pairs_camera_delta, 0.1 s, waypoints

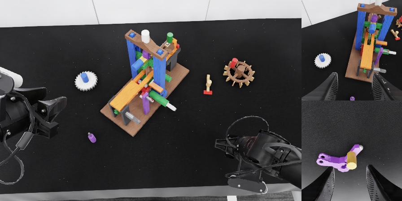R 229 125 651, 12 15 98, -97 -18 14, 37. L -187 -3 468, 38 -33 87, 89 38 -24, 41. Camera 704, -2 -47 -88

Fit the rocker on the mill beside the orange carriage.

R: position x=+0 y=-1 z=+19 rotation rx=+0.3 ry=+0.0 rz=+0.2 grip=+1 | L: position x=+1 y=+0 z=+1 rotation rx=-0.2 ry=+0.0 rz=+0.0 grip=+1
